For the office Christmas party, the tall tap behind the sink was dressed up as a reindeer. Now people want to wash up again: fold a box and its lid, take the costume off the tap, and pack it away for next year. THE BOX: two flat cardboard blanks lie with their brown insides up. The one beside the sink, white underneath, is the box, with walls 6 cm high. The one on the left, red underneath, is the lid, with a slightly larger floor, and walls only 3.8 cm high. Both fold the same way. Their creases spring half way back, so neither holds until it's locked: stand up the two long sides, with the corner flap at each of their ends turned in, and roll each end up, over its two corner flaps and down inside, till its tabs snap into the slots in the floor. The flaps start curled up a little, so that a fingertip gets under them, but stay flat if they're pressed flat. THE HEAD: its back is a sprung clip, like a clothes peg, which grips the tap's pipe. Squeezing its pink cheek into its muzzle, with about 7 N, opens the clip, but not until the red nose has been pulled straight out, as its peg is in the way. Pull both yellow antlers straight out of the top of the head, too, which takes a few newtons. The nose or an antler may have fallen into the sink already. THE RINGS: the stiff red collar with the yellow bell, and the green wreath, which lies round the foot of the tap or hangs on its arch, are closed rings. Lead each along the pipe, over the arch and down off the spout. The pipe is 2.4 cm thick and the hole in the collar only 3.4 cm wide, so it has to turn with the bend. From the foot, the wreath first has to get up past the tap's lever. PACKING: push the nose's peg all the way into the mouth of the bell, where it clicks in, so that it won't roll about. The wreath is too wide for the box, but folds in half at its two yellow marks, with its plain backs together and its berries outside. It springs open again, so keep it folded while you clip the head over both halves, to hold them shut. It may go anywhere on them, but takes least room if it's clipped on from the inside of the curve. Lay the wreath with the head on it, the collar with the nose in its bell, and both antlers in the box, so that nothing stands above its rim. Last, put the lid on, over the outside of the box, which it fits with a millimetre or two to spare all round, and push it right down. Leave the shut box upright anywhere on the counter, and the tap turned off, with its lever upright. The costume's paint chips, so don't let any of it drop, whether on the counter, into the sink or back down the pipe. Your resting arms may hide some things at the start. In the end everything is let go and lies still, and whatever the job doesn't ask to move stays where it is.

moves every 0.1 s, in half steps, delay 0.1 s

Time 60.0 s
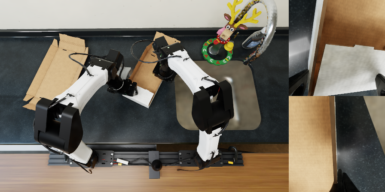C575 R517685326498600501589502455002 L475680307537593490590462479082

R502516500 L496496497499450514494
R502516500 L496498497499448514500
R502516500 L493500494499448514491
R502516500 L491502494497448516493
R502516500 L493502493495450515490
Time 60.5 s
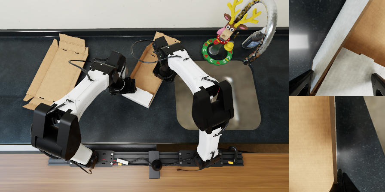C575 R517685326498600501589502455002 L474681309528596501596472506071

R502516500 L493502493494450517493
R502516500 L493502493495450515489
R500516500 L495502493495448515492
R500516500 L502500492496462509500
R500516500 L507498493497476504500
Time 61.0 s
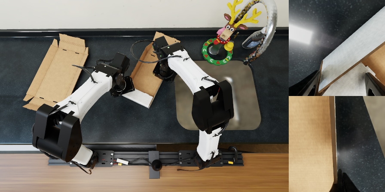C575 R518685326499600501590502456002 L472682310516599505594483531058

R500516500 L509496494498488500500
R500516500 L509496494498492498500
R500516500 L509496494
R500516500 L509496496
R500516500 L509496496
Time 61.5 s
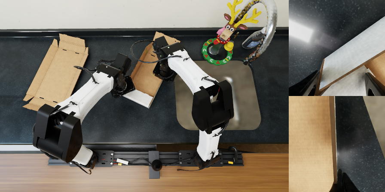C575 R518685326499600501590502456002 L472682309514599506591485538058

R500516500 L509496496
R500516500 L509496496
R500516500 L509496496
R500516500 L509496496
R500516500 L509496496
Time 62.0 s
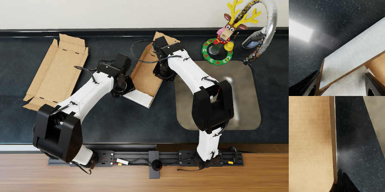C575 R518685326499600501590502456002 L472682309513599506591485539058

R500516500 L509496496
R500516500 L509496496
R500516500 L509498494498488500500
R500516500 L512500492495476503500
R500516500 L512500492493466505492
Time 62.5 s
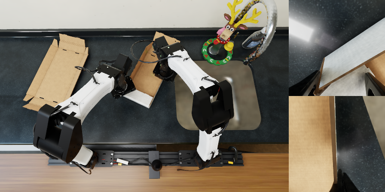C575 R518685326499600501590501456002 L473682308512599505589487543058

R498516500 L511502498494460507492
R498516500 L509504504494456507492
R498516500498506500499 L509508506494454509495
R498516500498506500499 L507510507494454509493
R498516500498506500499 L498512508495452513495
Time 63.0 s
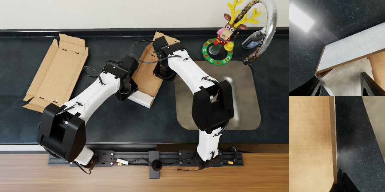C575 R518685326499600501590501457002 L476682306508600502578492562046

R498516500496506499499 L493514507497450514488
R498516500498506500499 L491518504497448514490
R498516500498506500499 L486516507500460512495
R498516498496506499499 L486518507500462510490
R496516497498506500499 L484520507500458512490
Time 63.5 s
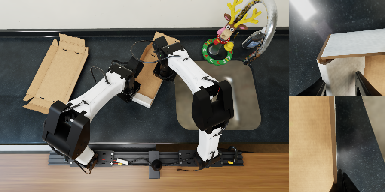C575 R518685326499600501590501457002 L478683304506600499558497581032

R496516499498506500499 L485520505500466512494
R496516497496506499499 L484518507502478511500
R496516497498506500499 L482516509502488511500
R496516499498506500499 L480516510502494511500
R496516497498506500499 L480516510502498511500
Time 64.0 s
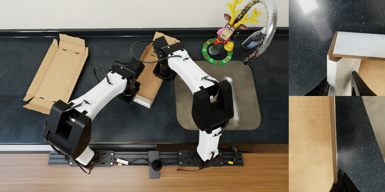C575 R518685326499600501590501457002 L479684304505600498545499589025

R496516497498506500499 L480514510502498511500
R498516498496506499499 L480514510502498511500
R498516498498506500499 L480514510502498511500
R496516499498506500499 L480516510502500511500
R496516497496506499499 L480516510502500511500
R496516497498506500499 L480514510502500511500
R496516499498506500499 L480514510502500511500
R498516498498506500499 L480516510502500511500
R498516498498506500499 L480514510502500511500
R498516498496506499499 L480514508502500511487
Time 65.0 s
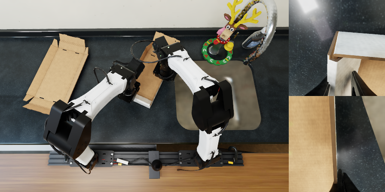C575 R518685326499600501590501457002 L479684304505600498544499590025

R498516498496506499499 L478514506502500511487
R496516499498506500499 L478514506502500511481
R496516497 L478514508504500509486
R496516497 L480514510504502509491
R497516495 L482514510505502507492
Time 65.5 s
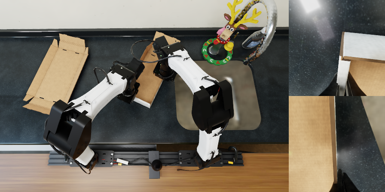C575 R518685326499600501590501457002 L478684303504600497543501590009

R497516495 L482514510505502507492
R495516495 L482514510505502507492
R497516495 L480514510507502507492
R497516495 L480514510506502509492
R495516495 L482514510504502509492
R497516495 L482514510504502509492
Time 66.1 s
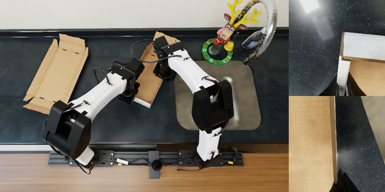C575 R518685326499600501590501457002 L478684303504600497543501590009

R495516495 L482514510504502509492
R497516495 L482514510504502509492
R497516495 L482514510504502509492
R497516495 L482514510504502509492
R495516495 L482514510504502509492
R495516495 L482514510504502509492
R497516495 L482514510504502509492
R496512497498504500514 L484512509503502507492
R498508498498502500509 L486512507503502507492
R498502498500502500515 L489510506
R496480497504500503508 L491508506501500504492
R494446499503500505505 L493508505
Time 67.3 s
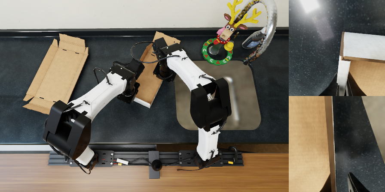C575 R519688326502600500590498457018 L478684303504600497543501590009

R495416497503500505500 L495506503
R491396504507502507500 L495506503502500502492
R485382515514502511500 L497504504
R485372511514500511500 L498504502500500500492
R486372509514500511500 L500502500
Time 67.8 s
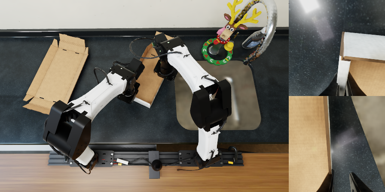C575 R520678325504600495590494458020 L478684303504600497543500590009

R484368507518494512500 L486504507500512500492
R482368498518488514500 L472504515500522502492
R483374494518486514500 L464504517500528502492
R480382479519474516500 L452504523500536502492
R477392463521464519500 L440504533502544502492
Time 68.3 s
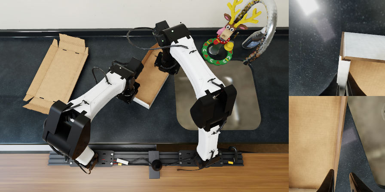C575 R519665326503600497593496463020 L478684303506600497552500585009

R478402447518454520495 L433504539503550505492
R477418432514448519495 L437504540501554506492
R472436427513444517500 L442504543501554506492
R472448427513444517500 L443504550503554507492
R475452425513442517500 L445504550502554509492
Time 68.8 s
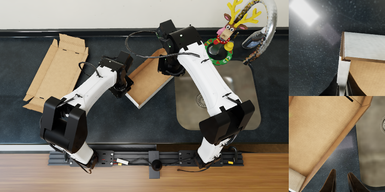C575 R520655318499600505599502489016 L470684309507600496574498567009

R477452424512442519500 L447504550502556509492
R477456422512442519495 L451502551502556509492
R477460422514442519495 L453502552503556507492
R480466420515442517500 L457502552503554507492
R482468419515442517500 L458502555500554508492
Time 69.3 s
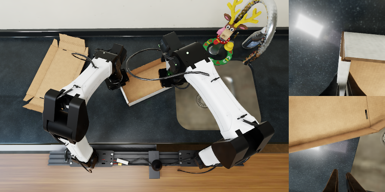C575 R519653307493599509597505524011 L464684317506600495592497539009

R484472419513442517500 L462502554500554508492
R484478419515442517500 L466502554502554509492
R484482421515442517500 L471502553503554507492
R486486420515442515500 L471502553503552507492
R486490421515442515500 L473502554503552507492
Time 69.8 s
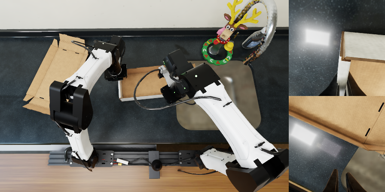C575 R520653295486598512583505555011 L463684326504600494600496507009

R487494422515442515500 L475502552503552507492
R487504422515442515495 L481502551502552509492
R489510426515444515495 L484502548502550509492
R486502440509458514500 L481502535503538507492
R485506454507468516496 L482502527503530507492
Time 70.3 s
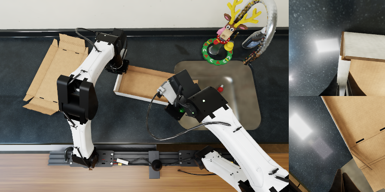C575 R522657284480597515561500579003 L463684334502600495597497476009

R483510464505476515500 L483502523501524506492
R485514462503480515500 L485502523501520506492
R485508464503482515500 L486502520501518506492
R482502468503484515500 L484502517501514506492
R482498470503486515500 L485502515501512506492
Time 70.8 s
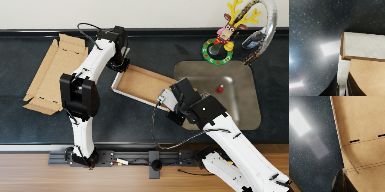C575 R522663281478596515551498586000 L464684337501600495593497462009

R482498470501488515500 L483502515501510506492
R482498470501488515500 L485502515501510506492
R481496472501490515500 L485502513501510506492
R481492474501492515500 L483504511502508509492
R481486476501492515500 L483506511503504513492
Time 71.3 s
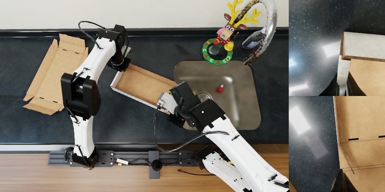C575 R522666279477596515547497588000 L464684338501600496591498458009

R482484478501494515500 L484506509503502513492
R482482480501494515500 L482506509504502511492
R482484480501496515500 L482506509502502511492
R482484480501496515500 L480506508502500509492
R482484480499496514500 L480506508502500509492
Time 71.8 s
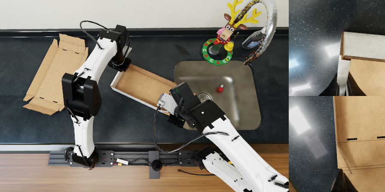C575 R522666279477596515546497589000 L464684338499600496590499457009

R482484478499496514500 L480506508502500509492
R482482478499496514500 L480506508502500509492
R482484478499496514500 L480506508502500509492
R482484480499496514500 L480506508502500509492
R482484478499496514500 L482506507500500508492
R482482478499496514500 L487506503499500506492
R482482480499496514500 L489506502
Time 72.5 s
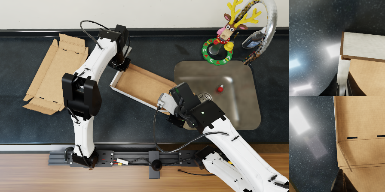C575 R522666279477596515546497589000 L463684339497600497590501457009

R482482480499496514500 L491504502
R482484480499496514500 L491506502
R482484480499496514500 L491504502
R482482478499496514500 L491504502
R482482478499496514500 L491504502
R482482480499496514500 L491506502
R482482480499496514500 L491506502
R482482480499496514500 L491504502
R482484478499496514500 L491504502
R482484478499496514500 L491504502
R486486481500496512500 L491504502
R487490483498496510500 L491504502
R489492483498498510500 L491504502
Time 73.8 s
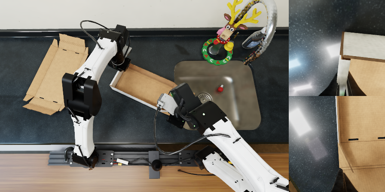C575 R521665279475595516545497589000 L463684339497600497590501457009

R489492483498498510500 L491504502
R489492483498498510500 L492504500
R489492483498498510500 L492504500
R489492483498498510500 L492504500
R490492488498498508500 L492504500
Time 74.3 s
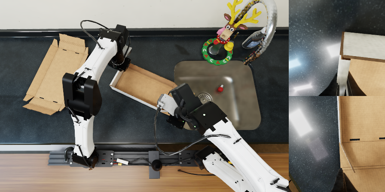C575 R521665278473595515545498589000 L463684339497600497590501456009

R492494488499498506500 L492504500
R492494490 L492504500
R494494491 L492504500
R494494491 L494504501
R494494491 L494504499
R494494491 L494504499
R494494491 L494504499
R494496491 L494504499
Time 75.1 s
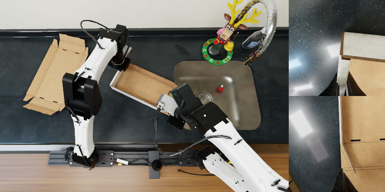C575 R521665278472595515545499589000 L463684339497600497590502456009

R497498493 L494504499
R499500496 L494504499
L494504499
L494504499
L494504499
L494504499
L494504499
R505530497 L494504499
R507560497 L494504499
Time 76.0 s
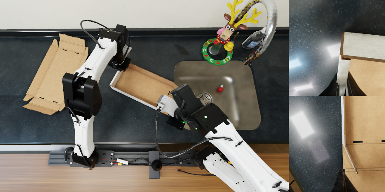C575 R520665277470594515544500590000 L463684339497600497590502456009

R511578498 L494504499
R510578500 L494504499
R506574501 L494504499
R505572505 L494504499
R507576504 L494504499
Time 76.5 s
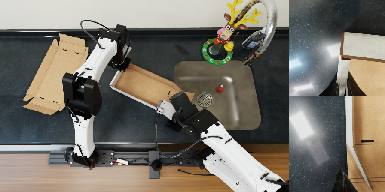C575 R520680276469594516544499590000 L463684339497600497590502456009

R512548511 L496504499
R515520515 L496504499
R516500534 L496504499
R517498548 L496504499
R518494561 L496504499
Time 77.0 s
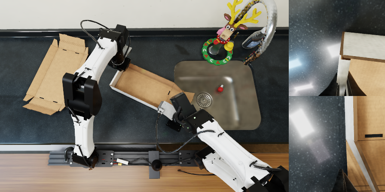C575 R523688277471595513545502589000 L463684339497600497590502456009

R514486570506496501500 L496504499
R491484572508494502500 L496504499
R471484570508494502500 L496504499
R457486569507496504500 L496504499
R453486572507498504500 L496502499
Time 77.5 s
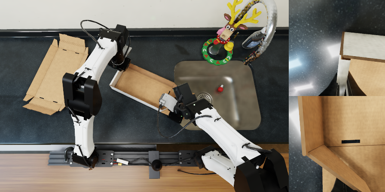C575 R524688286472595512545502589000 L463684339497600497590502456009

R462486554508498502500 L496504499
R476488538508502502500 L496504499
R490462531508502502500 L496504499
R496438530506504501500 L496504499
R499416533508502502500 L496504499
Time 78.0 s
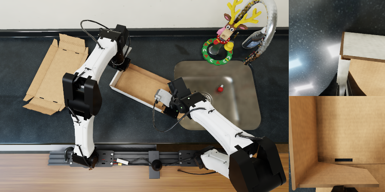C575 R520687289472595510543503590000 L463684339496600497590502456009

R501404537513502505500 L496504499
R519426559515502505500 L496504499
R537454577513502505500 L496504499
R551478582510500502500 L496504497
R553494580506496501500 L496504497
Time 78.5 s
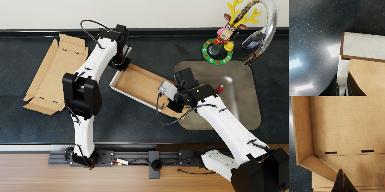C575 R524675296471595513546502589000 L463684339496600497590502456009

R555496581504494501500 L496504499
R553494580506492501500 L496504497
R555494581506492501500 L496502499
R557496581506492501500 L496504499
R554498576506492501500 L496504497
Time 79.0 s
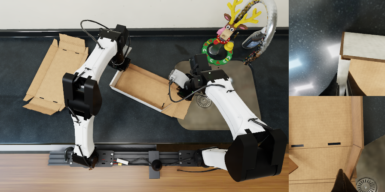C575 R535676308471595513546503589000 L463684339496600497590502456009

R535520556506492499500 L496504497
R519542537506494501500 L496504497
R509560524506496501500 L496504497
R511576506 L496504497
R508558489494498499500 L496502499
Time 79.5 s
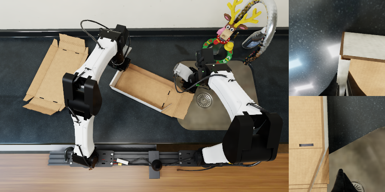C575 R540681317470594517544498590000 L463684339496600497590502456009

R505530485494500499500 L496504497
R496510479 L496504499
R488506471 L496504497
R483498466 L496504497
R477490465 L496504497
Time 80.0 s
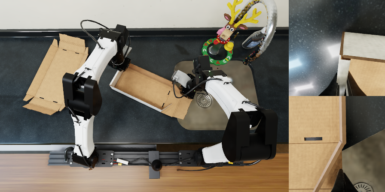C575 R539688311470595512543502590000 L463684339496600497590502456009

R465492483 L496504497
R453494499 L496504497
R447498511 L496504497
R446498515502506498500 L496504497
R468498518502508498500 L496504497
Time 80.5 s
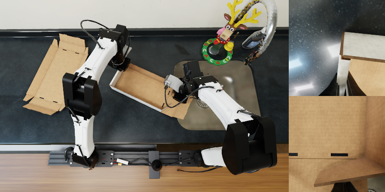C575 R529687306469594513541501591000 L463684339496600497590502456009

R485498521502508498500 L496504497
R500474520502508498500 L496502497
R502448519504506499500 L496504497
R502424519507504497500 L496504497
R501406525512504500500 L496504497
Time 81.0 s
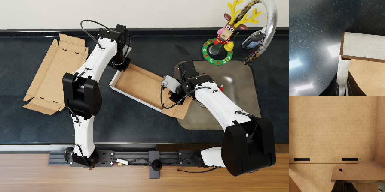C575 R527685304470595508543505590000 L463684339496600497590502456009

R522414513515516499514 L496504497
R544434495515530499508 L496504497
R557452481511538498509 L496504497
R563470472503540496500 L496504497
R558484475499536496500 L496504497
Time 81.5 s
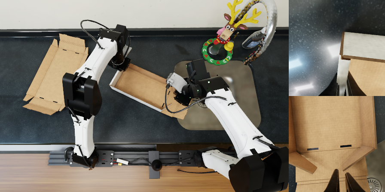C575 R532670300470594518553501585012 L463684339496600497590502456009

R541492488499526496500 L496504497
R537494491501524496508 L496504497
R535494491501522496508 L496504497
R537494489501522496500 L496504497
R534492493501520496500 L496504497
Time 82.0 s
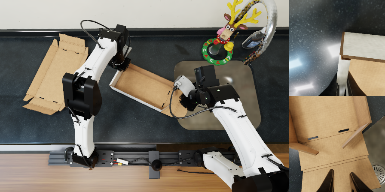C575 R536669296472594521562501578020 L463684339496600497590502456009

R532496494499518496500 L496502497
R530496494499516496500 L496504497
R530496494501516496500 L496504497
R530496494501516496500 L496504497
R527496497501514496500 L496504497
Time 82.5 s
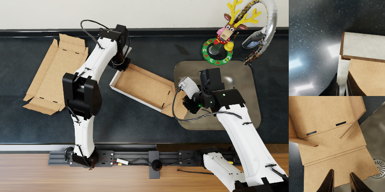C575 R539667294474594522568501574020 L463684339496600498590502456009

R522500501501510496500 L496502497
R518502504499508494500 L496504497
R516502503499508494500 L496504497
R515500505501508496500 L496504497
R515500505501508496500 L496504497
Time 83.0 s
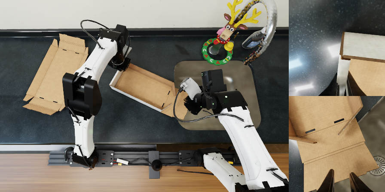C575 R540667293475594523569501572020 L463684339496600498590502456009

R513500505501506496500 L496504497
R513500505501506496500 L496504497
R513500505501506496500 L496504497
R513500505501506496500 L496504497
R513500505501506496500 L496504497
R513500505501506496500 L496504497
R509500504 L496504497
R505500503 L496504497
R504500503 L496504497
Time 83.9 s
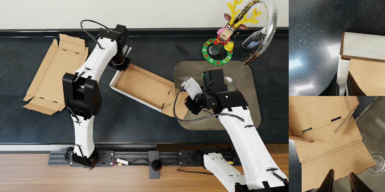C575 R542667293476594523571500570020 L463684339496600498590502456009

R504500503 L496504497
R504498503 L496504497
L496504497
L496504497
L496504497
L496504497
L496504497
L496504497
L496504497
R502502498494514507508 L496504497
R505504497489526514508 L496504497
R503506495483538521512 L496504497
R498508491480542527508 L496504497
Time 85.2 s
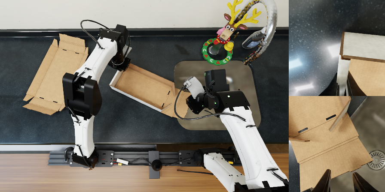C575 R544667294477594524577503564029 L463684339496600498590502456009

R494510491479542530511 L496502497
R492512488477544532508 L496504497
R491516484475544534512 L498504498
R491518484475544534509 L496504497
R491518484475544534512 L498504498
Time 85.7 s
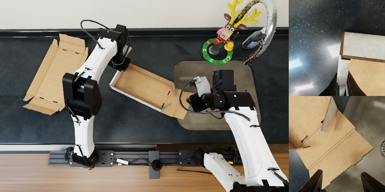C575 R546667293470593523590520538048 L463684339496600498590502456009

R491518486475542534508 L496504497
R490516488475542534511 L498502498
R488516487475544534508 L496504497
R488516487475544534512 L496504497
R490514490477544534509 L498504498
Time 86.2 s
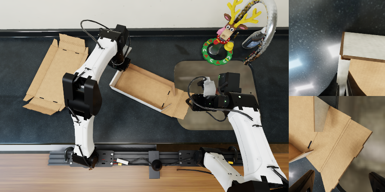C575 R547669291461589522592540503069 L463684339496600498590502456009

R491512492479544532512 L496504497
R491510494479544532508 L496504497
R491508492479544532511 L496504497
R493506494481544533508 L498504498
R491534496487530526500 L496504497
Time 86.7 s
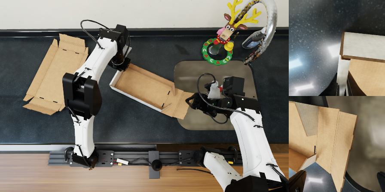C575 R548671289454586523582551474086 L463684339496600498590502456009

R486560499492516519500 L496504497
R485566495493506513500 L496504497
R484576490492502511500 L498504498
R485580493494500509500 L496504497
R484574489492500509500 L498504498
